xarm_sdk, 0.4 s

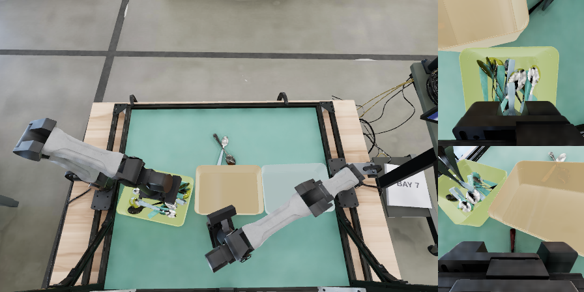R -183 33 19, 55 39 -74, 40 -90 -18, 37. L -49 270 67, -7 -21 -98, -97 24 2, 8. Camera -297 19 1019, 42 0 -91, -1 -100 -1
right.set_servo_cartesian([-183.5, 32.6, 18.8, -166.3, -40.7, 15.0])
right.set_gripper_position(429)
left.set_servo_cartesian([-49.4, 270.2, 67.2, 178.8, -12.5, -103.4])
left.set_gripper_position(95)

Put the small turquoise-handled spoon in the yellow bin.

right.set_servo_cartesian([-183.5, 32.7, 18.8, -166.3, -40.8, 14.9])
right.set_gripper_position(425)
left.set_servo_cartesian([-48.6, 271.5, 60.4, 179.9, -11.1, -102.6])
left.set_gripper_position(0)
